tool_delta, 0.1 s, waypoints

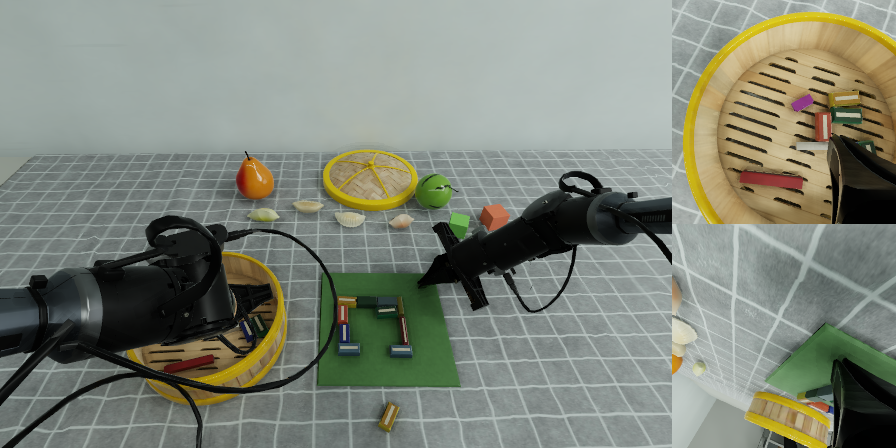R 153 488 380, -60 79 9, 31 34 -89, 0. L -162 436 286, -19 86 47, 93 0 37, 0. Camera 507, 0 68 73, 100 0 0

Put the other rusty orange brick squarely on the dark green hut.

R501502501499501500500 L504500519499490501522
